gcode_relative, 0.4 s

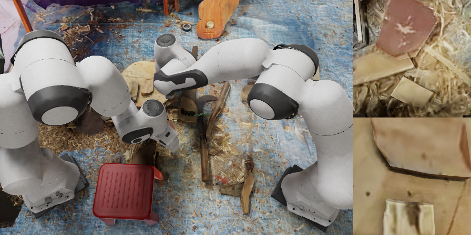R 421 80 126, 2 2 -100, 98 21 2, 35. L 179 103 64, -1 0 -100, -56 -83 0, 71. Camera -234 14 1115, 45 1 -90, 5 -100 1

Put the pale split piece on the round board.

T1 G91 G1 X0.2 Y-0.6 Z-5.7 A0.2 B-0.4 C0.0 S29.8
T2 G91 G1 X1.0 Y-0.1 Z-13.6 A0.0 B0.0 C0.0 S73.4
